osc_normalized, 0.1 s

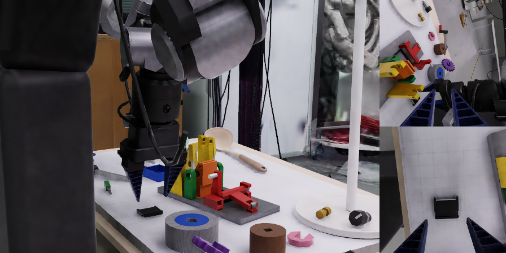R 150 0 45, 0 25 -97, 100 0 0, 55. L 286 113 229, 3 -90 -44, -29 -43 86, 23. Camera -261 -909 385, 47 86 -21, 88 -48 0

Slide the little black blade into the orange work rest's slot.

[0.000, 0.000, 0.000, 0.000, 0.000, 0.000, -0.08, 0.003, -0.010, -0.001, -0.015, 0.008, -0.006, 0.53]
